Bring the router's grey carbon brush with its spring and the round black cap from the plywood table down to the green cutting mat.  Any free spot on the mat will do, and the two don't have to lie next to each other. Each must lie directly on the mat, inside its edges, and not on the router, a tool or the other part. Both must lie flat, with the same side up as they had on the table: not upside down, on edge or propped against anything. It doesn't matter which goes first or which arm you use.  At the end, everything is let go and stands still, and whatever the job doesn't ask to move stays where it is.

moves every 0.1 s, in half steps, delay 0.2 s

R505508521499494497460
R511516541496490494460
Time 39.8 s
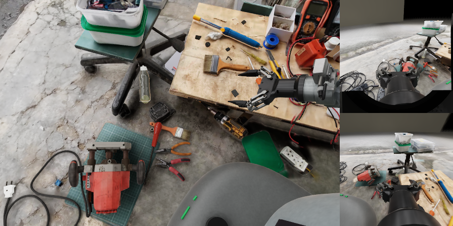C567 R547648330428560534542499591097e653608235 L439646202453558567583502556097e560612123

R525530579495480484460e553482655
R530536602494468477465e560456704
R538546626496458467477
R538548635497452465488
R543550639500448460500
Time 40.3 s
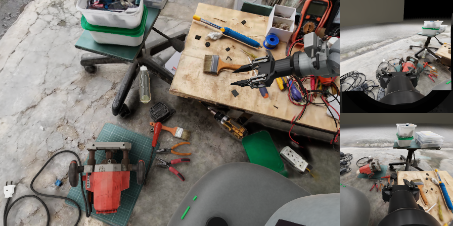C567 R552655348431571514520500598035e658600268 L439646202453558567583502556097e560612123

R544554640502446456500e447358733
R544554638505446458500e412328718
R549554609505454462500
R546540587507472468500
R565554603510468462500e298320628
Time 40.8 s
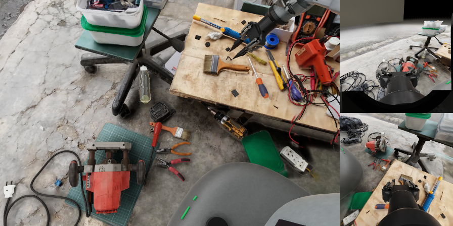C567 R557666379452587489474498597032e643571320 L439646202453558567583502556097e560612123

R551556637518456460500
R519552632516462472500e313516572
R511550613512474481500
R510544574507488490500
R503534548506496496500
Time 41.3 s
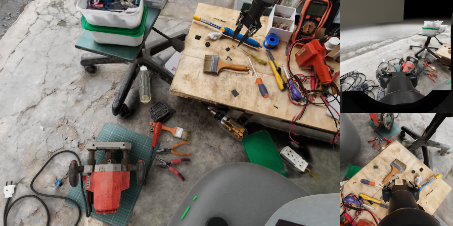C567 R568680404479597486449501586032e606549344 L439646202453558567583502556097e560612123

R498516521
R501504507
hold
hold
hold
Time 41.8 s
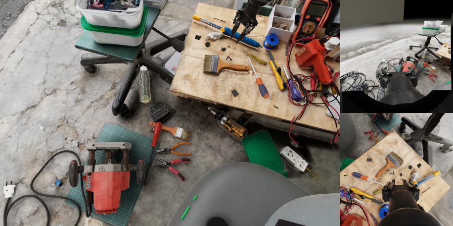C567 R569685409481597488447500585032e597557346 L439646202453558567583502556097e560612123

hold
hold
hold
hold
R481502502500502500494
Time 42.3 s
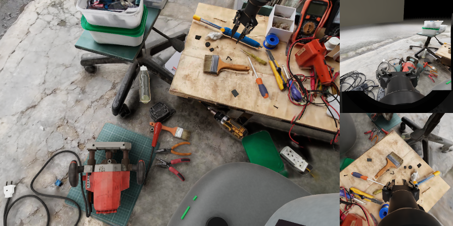C567 R569685409480597488447500585032e596557346 L439646202453558567583502556097e560612123

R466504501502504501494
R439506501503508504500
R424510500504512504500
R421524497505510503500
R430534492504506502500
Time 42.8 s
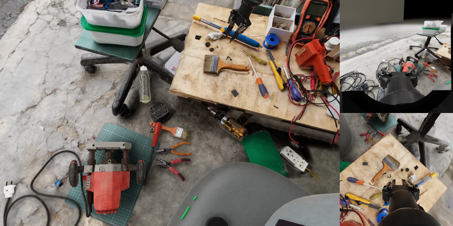C567 R559686411478597493453496588027e593559346 L439646202453558567583502556097e560612123

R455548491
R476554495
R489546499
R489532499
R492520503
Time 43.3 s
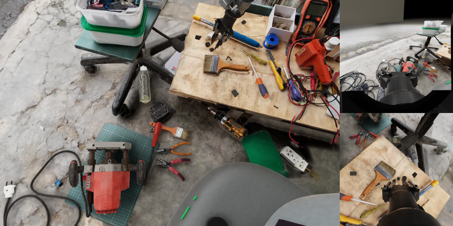C567 R548697409477597494455495589027e586564346 L439646202453558567583502556097e560612123

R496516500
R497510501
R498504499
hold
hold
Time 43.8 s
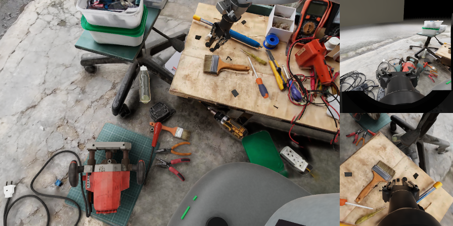C567 R547700410477597495455494589027e583569346 L439646202453558567583502556097e560612123

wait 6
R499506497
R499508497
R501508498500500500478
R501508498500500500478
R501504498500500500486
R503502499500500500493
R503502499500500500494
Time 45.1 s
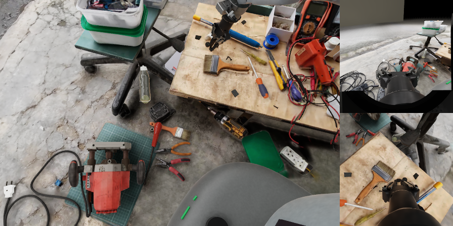C567 R547700410477597495455494589012e583569346 L439646202453558567583502556097e560612123

R503502499500500500494
R503492499
R503482499
R503452499
R503428499
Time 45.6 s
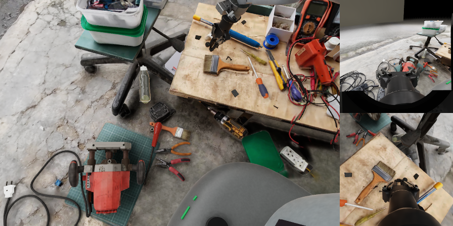C567 R546699409476597494455494589012e585565346 L439646202453558567583502556097e560612123

R490418471500498500490
R480420441
R459448402497494501490
R449476381497490501490
R443496367496488500490
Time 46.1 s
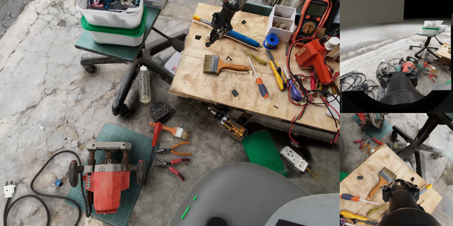C567 R541680401477597496453492588012e592548346 L439646202453558567583502556097e560612123

R438502373497488501490
R432506380497488501490
R426508383497486501490
R419512389498486499490
R418518390498486499490e453514506
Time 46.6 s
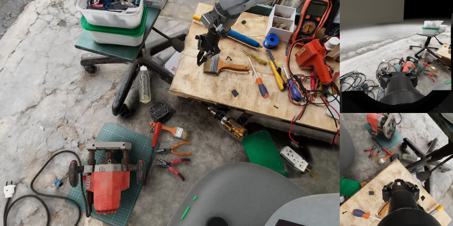C567 R525681371477597493445493583012e592541345 L439646202453558567583502556097e560612123

R416528394498484499490e444526506
R412532398499486502490
R411540405499486502490
R415550406497484501490
R417560415500486500490
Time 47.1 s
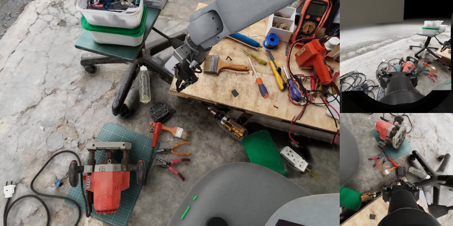C567 R504689345478597490436494576012e577546345 L439646202453558567583502556097e560612123

R416564421502488501490
R418568422500488500490
R421574425500488500490
R422580432502490501490e418582462
R424586433502492501490e423586453
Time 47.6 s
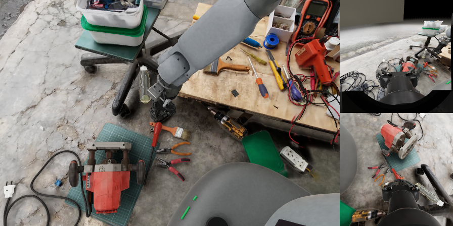C567 R485707324480597487428495569012e554561339 L439646202453558567583502556097e560612123

R434582448
R443576458502496501490
R461558481
R474540489
R487518505
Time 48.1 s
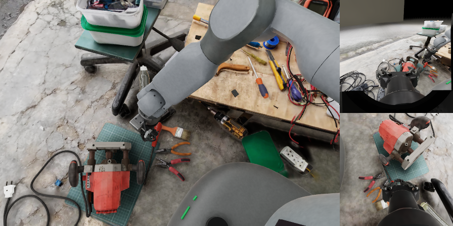C567 R472727310481597486424495565012e539578330 L439646202453558567583502556097e560612123

R494504504
R496498507
R497498505
R498498504
hold
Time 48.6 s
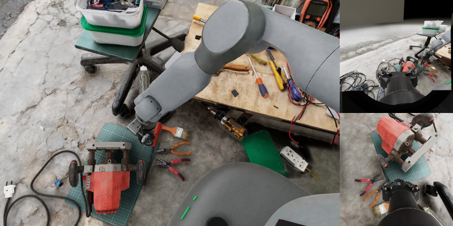C567 R470729310481597487425494565011e537583326 L439646202453558567583502556097e560612123

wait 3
R497512501
R494526499
R494538495
R491540491
R492534494
R493528496
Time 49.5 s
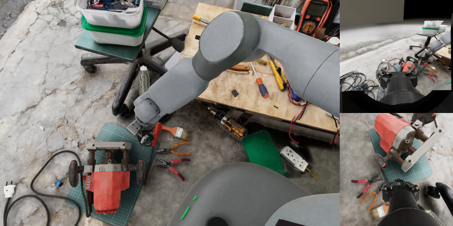C567 R469735310481597487425494565011e536587324 L439646202453558567583502556097e560612123

R495520497
R497516496
R497510496e487502487
R500506500
R499502502500500500519
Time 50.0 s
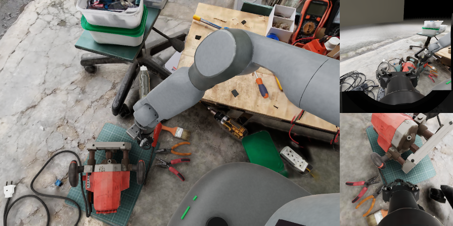C567 R468740309481597486425494566011e534592320 L439646202453558567583502556097e560612123

R497500501500500500519
R500500500500500500515
R501502498500500500505
hold
hold
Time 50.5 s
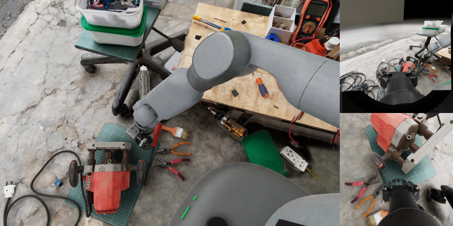C567 R467740309480597486425494566029e533591320 L439646202453558567583502556097e560612123

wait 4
R504490500
R506480501
R513452515
R519432525
R532412538499508502512
R545402545497514501512
